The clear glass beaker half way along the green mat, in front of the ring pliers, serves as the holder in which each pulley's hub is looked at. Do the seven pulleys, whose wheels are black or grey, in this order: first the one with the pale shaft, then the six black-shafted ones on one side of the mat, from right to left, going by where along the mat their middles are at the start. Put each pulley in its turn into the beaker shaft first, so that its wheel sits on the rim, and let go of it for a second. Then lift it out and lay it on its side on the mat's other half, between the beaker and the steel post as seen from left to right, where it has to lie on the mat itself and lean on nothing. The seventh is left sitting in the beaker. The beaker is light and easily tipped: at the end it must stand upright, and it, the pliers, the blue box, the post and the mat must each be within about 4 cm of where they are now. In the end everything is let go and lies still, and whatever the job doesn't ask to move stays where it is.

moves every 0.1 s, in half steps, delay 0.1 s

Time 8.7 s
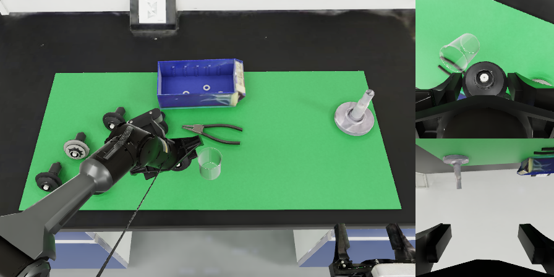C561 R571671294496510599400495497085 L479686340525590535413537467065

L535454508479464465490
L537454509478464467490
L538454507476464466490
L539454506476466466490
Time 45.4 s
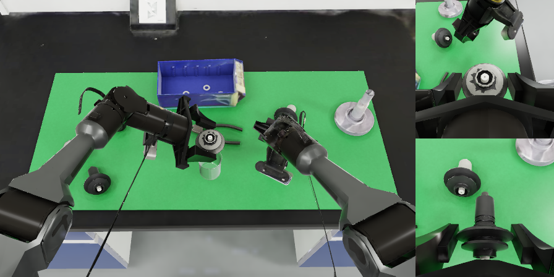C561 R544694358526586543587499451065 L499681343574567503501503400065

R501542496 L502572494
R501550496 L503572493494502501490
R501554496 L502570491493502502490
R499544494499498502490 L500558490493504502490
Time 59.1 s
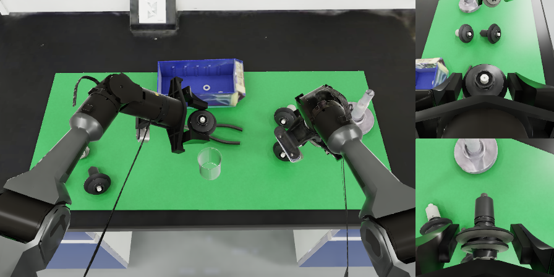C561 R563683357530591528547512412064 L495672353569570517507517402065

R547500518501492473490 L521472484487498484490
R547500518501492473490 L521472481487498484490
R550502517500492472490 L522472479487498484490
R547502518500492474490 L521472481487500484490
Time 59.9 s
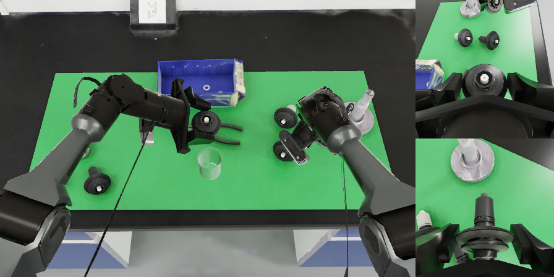C561 R566685357535590527550506414064 L497671351571569516511511401065

R531494515502494481490 L513478487493502489490
R529494515503496484490 L513478487493502489490
R521492512503496487490 L510480490495502491490
R514492509503498493490 L507484495498502493490
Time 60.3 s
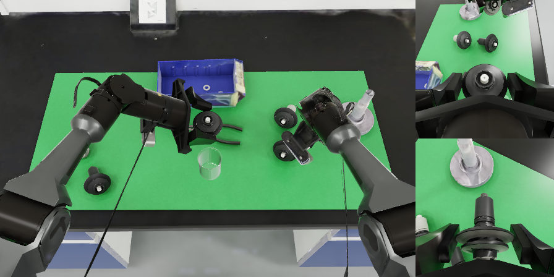C561 R569685359540587528552504414064 L499670350573567514511509401065

R508492506 L504490498
R503496503 L500494500
hold
hold
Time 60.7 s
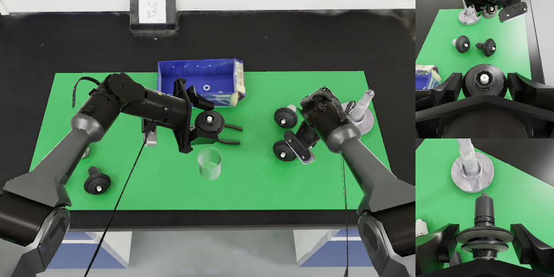C561 R570684359541586529552503415064 L499668350574565514511508401065

hold
R502512501498502499490 L499510489499504502490
R502526501497504497490 L502518476496508502490
R499540502494504498490 L499542466489514504490
R496550502493504497490 L497562462482520506490
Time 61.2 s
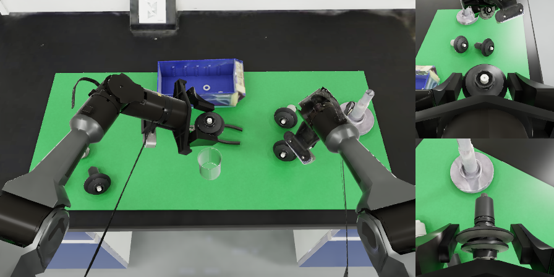C561 R570687360542586528552502414064 L499669347575566511508507401065

R496552499494504498490 L501582467483516505490
R497552497 L503600477487510503490
R495538496 L503586484493504502490
R494538495 L502580494
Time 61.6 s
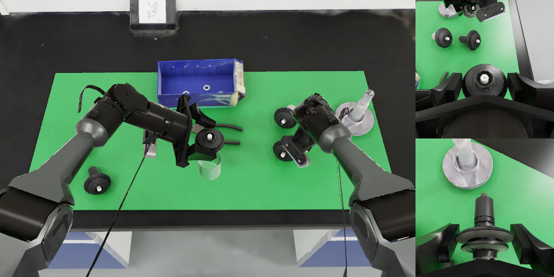C561 R571694360543586526550500414064 L499680343574567502501502400065

R494542495 L504576495
R495550493 L503574493
R494554495 L503572490493504502490
R494544495 L503560490493504502490
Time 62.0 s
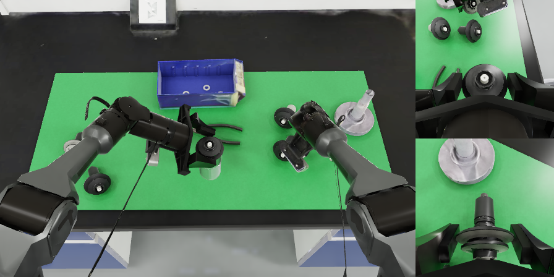C561 R571701361543586526550501414064 L499689344574567504502503400065

R492534494 L503548487493504502490
R493520492 L501534486493504502490
R493510492 L503526484493504502490
R495506491 L503522484493504502490
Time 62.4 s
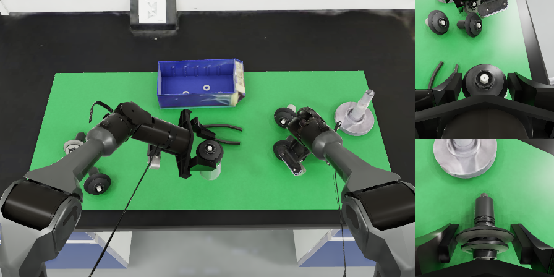C561 R570705361543586526551501414064 L499692344574567504503503400065

R495504491 L501522483493504502490
R495504491 L501522483493504502490
R495504491 L501522483493506502490
R498504490 L501518486494504501490
R499502492496500499519 L502512488
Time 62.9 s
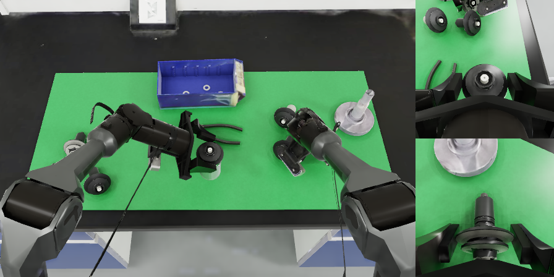C561 R570705361543586526551501414064 L499694343574567503502501400065

R502502494496500499519 L500506490
R501500496497500500515 L502500494
L501498496
hold
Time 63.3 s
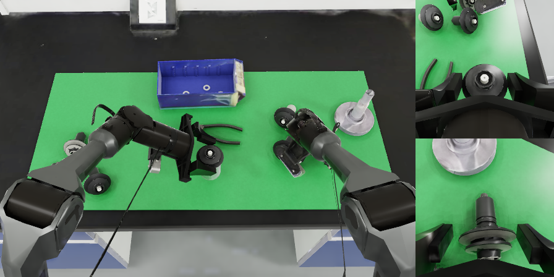C561 R570705360543586526551500414081 L499695342574567501501500400065

hold
hold
L500500500500500500518
L500500500500500500518
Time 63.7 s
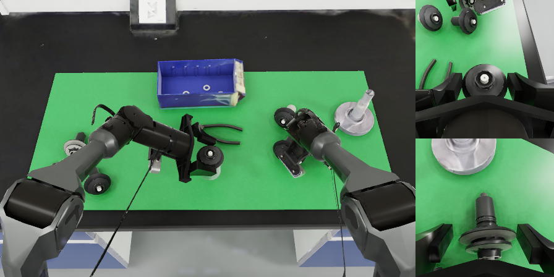C561 R570706360543587525551499414081 L499694342574567501501500400067

L500500500500500500515
hold
hold
hold
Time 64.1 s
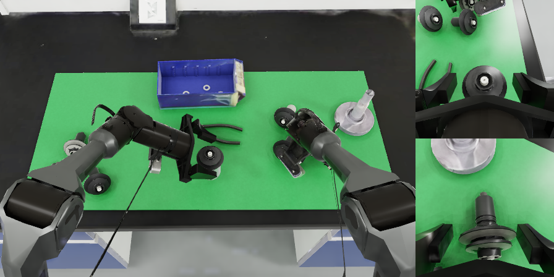C561 R570706360543587525551499414081 L499694342574567501501500400082

hold
R494482498 L487488503
R486468491 L476472504
R469448485503500505500 L463468498504502508500
R454436481505500509500 L454468494507504513500
R450440483507500511500 L455476492509506515500
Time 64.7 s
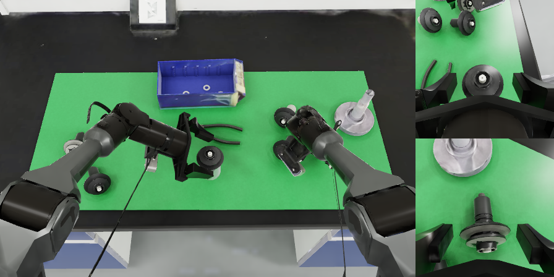C561 R567699358542587525550501413081 L496690341573569500499502400082

R438454478505504522500 L453498482512512523500
R427466472505508532500 L449518474516518531500
R422478473503514541500 L440530472521522538500
R418486475502516542500 L435534473523524539500
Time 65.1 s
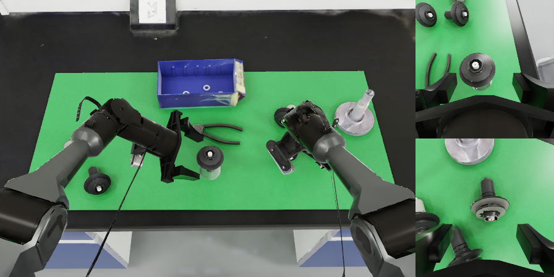C561 R557691354530592526545511412081 L488690338563578500489509401082

R416494476499516543500 L434534477524526540500
R415496478498518544500 L433534482524526540500
R414494479496518546500 L430532487526526541500
R411492482495520547500 L429532492526526541500
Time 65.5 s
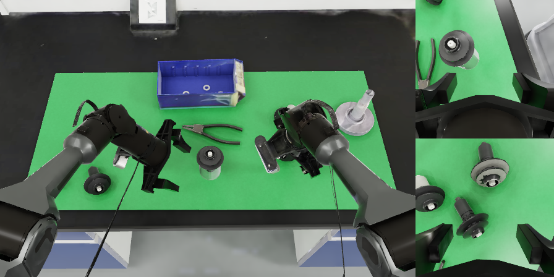C561 R547690349512597522533517407081 L477692333546589500471516406082

R410490484492520548500 L428528496529528541500
R408490487492520548500 L426526499529528541500
R409486488492520548500 L425524504529530541500
R408484490491520549500 L425522507527530543500
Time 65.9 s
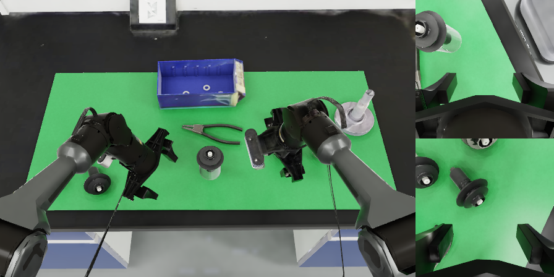C561 R536689346493598517520518404081 L467694329529596505453518414082

R408480493491522549500 L424518511527532543500
R409476495491522549500 L423514512527534543500
R412474498490524551500 L423510515527536543500
R412470501490524551500 L424508518529536544500
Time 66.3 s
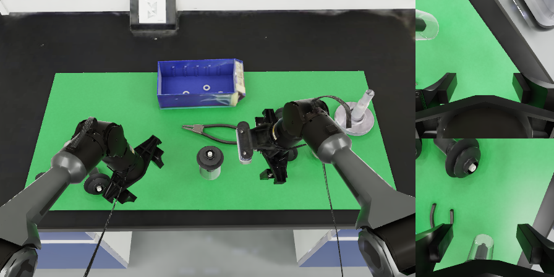C561 R526687343474596512507514401081 L456694328512599511436516425082

R414468505490526551500 L428504522527536543500
R420468510491526549500 L433502526526534541500
R435472514493522541500 L447502527522530533500
R442476518493520538500 L455502528520528529500
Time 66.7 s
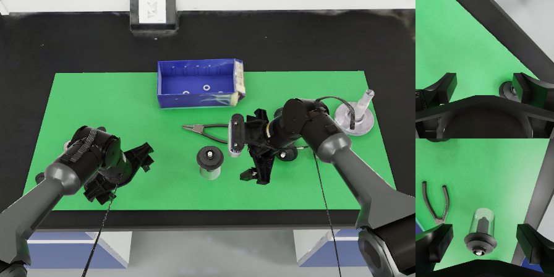C561 R516684341457590509497509400081 L447692328498598519423511437082

R448480517492520535500 L460502527517526527500
R452482518494520533500 L462502528517524527500
R456484519493520531500 L466502529517522524500
R461486517494518526500 L470502527515520523500
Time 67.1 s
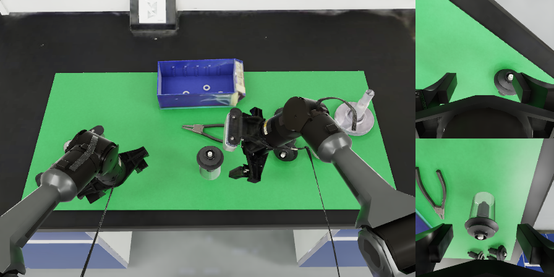C561 R512682341448585509491506401081 L443691329492597524417507444082

R463494517493518525500 L472502529514520521500
R463500517493518525500 L473502530514520521500
R463504517491518527500 L473502530514520521500
R467504515492516522500 L477502528513518518500
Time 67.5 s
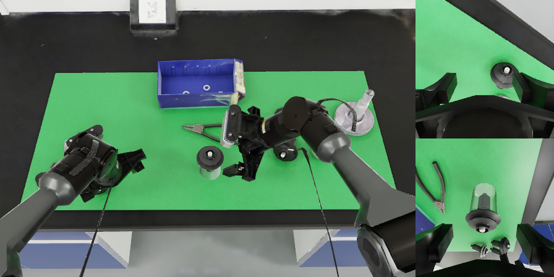C561 R509682342444582510487503401081 L441690329488596527414504449082

R473502514495514519500 L483504527511514514500
R479498514495514516500 L486506527511512512500
R480498512496512515500 L487506528511512512500
R482496513496512515500 L487506528510512513500
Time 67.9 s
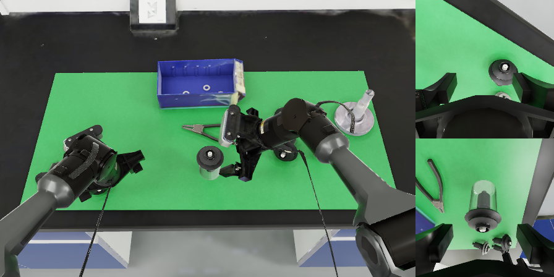C561 R508683342442581510486502401081 L440690329487595528413503450082

R482496513496512515500 L487506528508512512500
R484496510497510513500 L488506524507510511500
R489496507497508510500 L492508517504506508500
R493496502498504506500 L492506509503504505500
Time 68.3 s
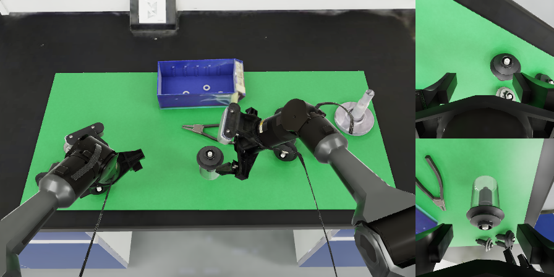C561 R506683343439579511482500402081 L439690332486594532411502454082

R497498500 L496504505
hold
hold
hold
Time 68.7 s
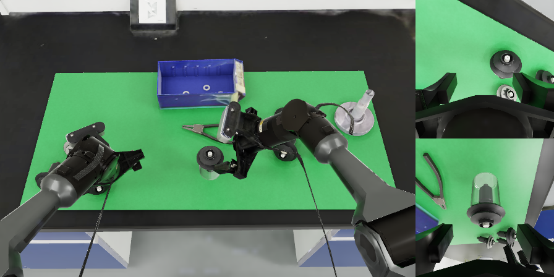C561 R506683343438577512481499402081 L439690333484593533411501455082

hold
R490510500 L481510495500498500500
R480522499 L463522491
R472536500 L449540490
R464546500 L442550492500498500500
R467540499 L451542497
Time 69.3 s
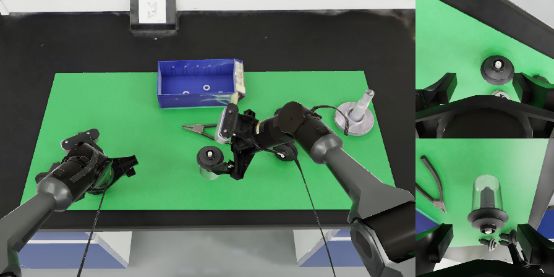C561 R504687344438578512479498402081 L433696331484594531411500454082

R467536499 L467544506
R469534500 L476554514
R473526501 L486550514
R478520498 L491538511
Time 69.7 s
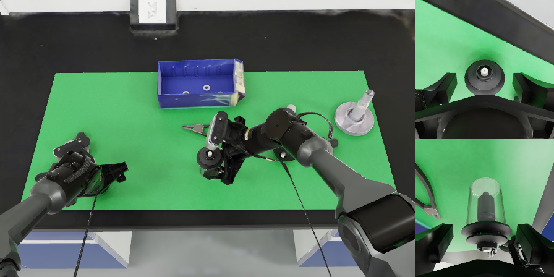C561 R499695345438578512479498402081 L427705332484593532411500455082

R485508496 L497518507
R488498496 L499506504
R491496492
R492494494
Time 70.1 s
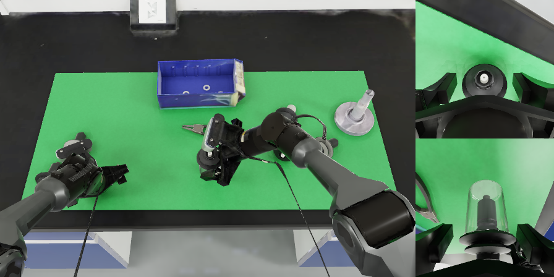C561 R498696345438578512479498402081 L427708332484593532410500456082

R492494494
R492494494
R494496495
R497494497
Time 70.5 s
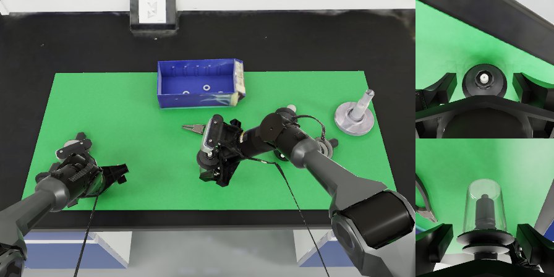C561 R497697345438578511480498402081 L427708332484593532411500455082

R498494499
R500496500502498501460 L500500500500500500460
R500496500502498501460 L500500500500500500460
R500496500500498500460 L500500500500500500460
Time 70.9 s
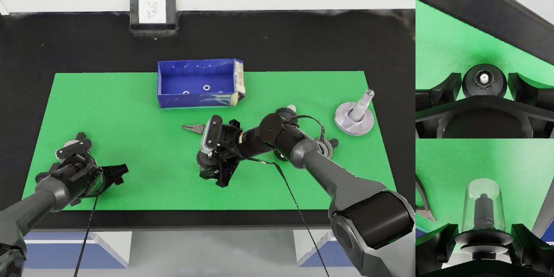C561 R497696344438578511481499402066 L427708332484593532411500455066

R500496500500500500460 L500500500500500500460
R500496503500500500460 L500500500500500500460
R500496503500500500460 L500500500500500500460
R500484503 L502486504501498498490
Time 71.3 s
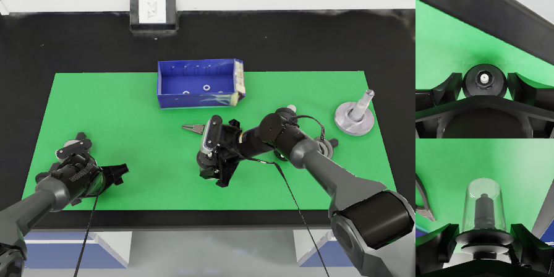C561 R497696344438578511481499402065 L427708333484593532411500455065

R500472503502500501490 L504472508
R503450503 L517454514502488491490
R505430504 L528436520503480484490
R505412504 L538436523505476478490
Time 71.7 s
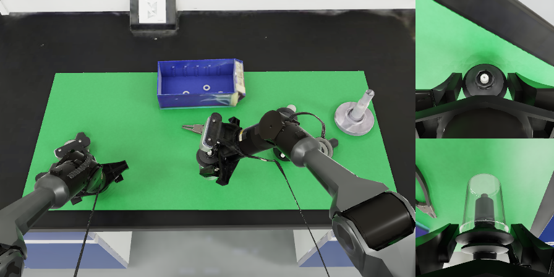C561 R497692345438578511482499402065 L428704334485594530414503448065

R506402502 L545442521504476475490
R507412501 L543452517503478477490
R519438489507496488490 L551454516501476473490
R532462480513488474490 L560452518500472469490
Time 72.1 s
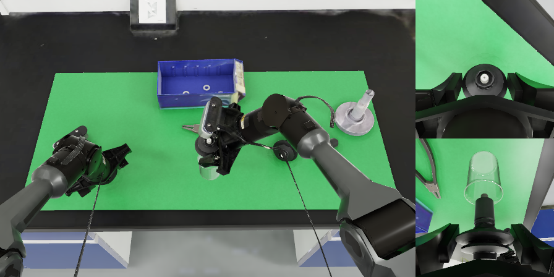C561 R498678344439578510484500401065 L434698336493596529424513437065

R544490477518482465490 L570452521499470463490
R549506475519480461490 L576454520497470462490
R553518479520478459490 L580456519496470461490
R559526478520478457490 L583456518494470459490
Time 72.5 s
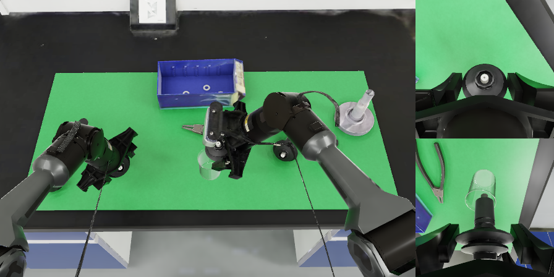C561 R505676340454588512496511401065 L445693339506596526440524424065

R563530482518476455490 L586454518493472458490
R567530484518474455490 L589452518491472457490
R568528488518474455490 L590448516491474457490
R570528490518474455490 L591446515490474456490
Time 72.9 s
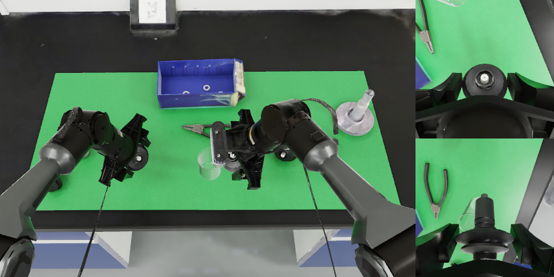C561 R515679336473595514514518403065 L457689342521595523460530413065

R573526492518472453490 L592442513488476454490
R573524495516472451490 L594438511486476453490
R574520498516470451490 L595434510485478452490
R577520500516470449490 L595432507485478452490
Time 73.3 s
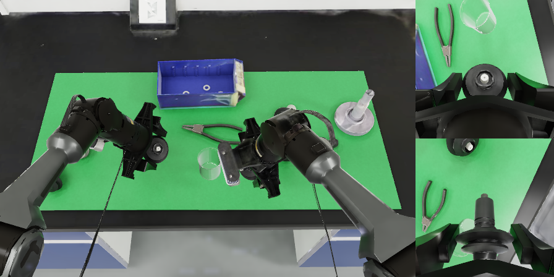C561 R523680334489598518530521407065 L468685344535592520477529407065

R578518502516470449490 L596428505482480452490
R577516503514468447490 L596424505481480451490
R575512506513468449490 L593422503481482451490
R569510510512470450490 L587424498481486454490
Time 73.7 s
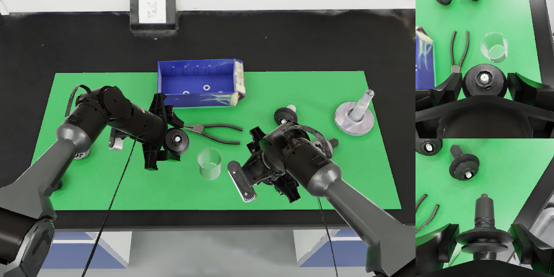C561 R533681332509596525551517416065 L482680346552584516497520402065

R558508511510476456490 L572430497485490462490
R552508512509478461490 L565432493485492465490
R547508512506480464490 L558434492488494467490
R544510512506480467490 L554434490490496468490
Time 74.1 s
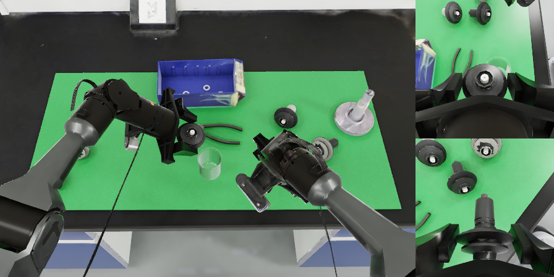C561 R538681332520593530561512422065 L489677347561579512506511401065

R540508514506482467490 L550434489491498470490
R537506515507484469490 L546436488493498471490
R533506516506488474490 L538438487494498475490
R533510516506488474490 L538440487494500475490
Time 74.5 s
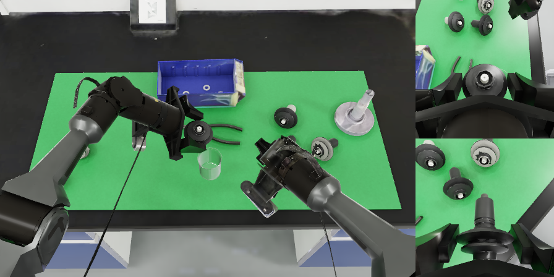C561 R540682332525591532566508425065 L493676348565575511509506401065

R532514518504488473490 L538442487494500475490
R533516516503486471490 L541444487493502474490
R530514517503488471490 L538444487493502477490
R525514517502490476490 L533442485496502479490
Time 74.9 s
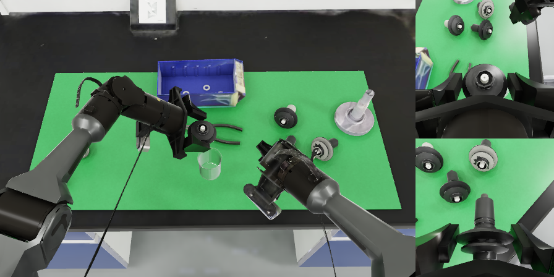C561 R542682331529590533568505427065 L495676348568573508510502401065

R522512518502490478490 L528440484498502480490
R522512518504492480490 L527438483501502480490
R522510518504492480490 L527438483501502480490
R522510518502492481490 L527440483499502482490
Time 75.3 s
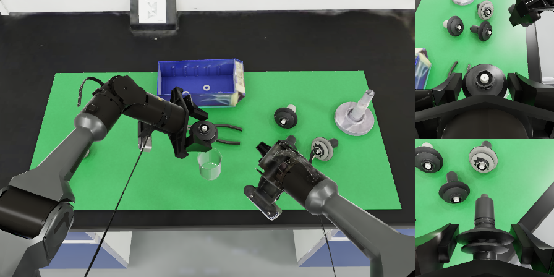C561 R543683332531589533569503428065 L496676348569572507511500401065

R519508515503492484490 L523444485503502484490
R514502511504494488490 L516454490502502488490
R509498508503496493490 L509472495501500493490
R506496505 L504490498
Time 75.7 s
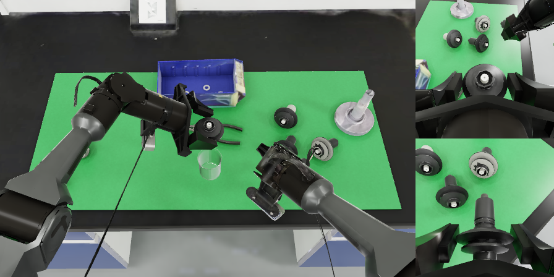C561 R544684333535587535571500430065 L499669346574567507510500400065

hold
hold
hold
R503516503 L500518490
R507532503498502499490 L499532479501500498490
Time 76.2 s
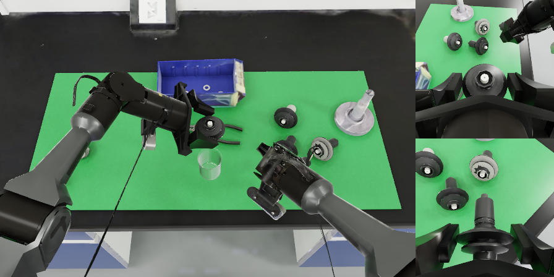C561 R545684334535587536572500430065 L499669346574567507510500400065

R506552505 L501558480
R506562505 L500576490
R506556505 L501572496
R505556504 L500576500
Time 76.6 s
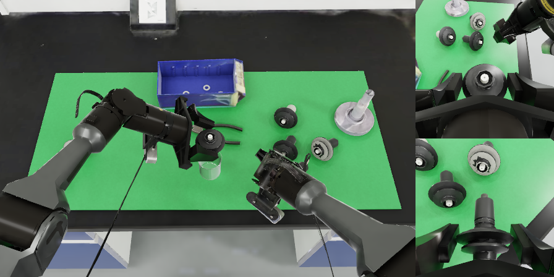C561 R545692334536587535572498431065 L499677342575566507510500400065

R504556501 L500584500
R503554500 L500584500
R503548500 L498580499
R503534500 L500562497
